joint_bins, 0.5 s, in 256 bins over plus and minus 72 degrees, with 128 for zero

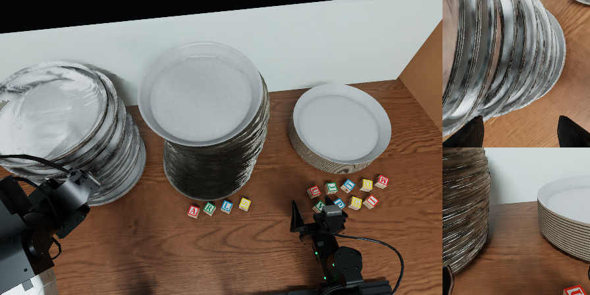R joints 2 0 0 -4 -2 5, 243 -235 176, 100 6 -8, 6 -100 -6, 92. L joints 22 68 88 -68 13 71, 280 333 337, 67 7 -74, -57 -59 -57, 53. Camera 54 11 912, 46 -3 -89, -10 -99 -2

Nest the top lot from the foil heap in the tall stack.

128 128 128 128 128 128 255 120 169 197 89 103 157 110
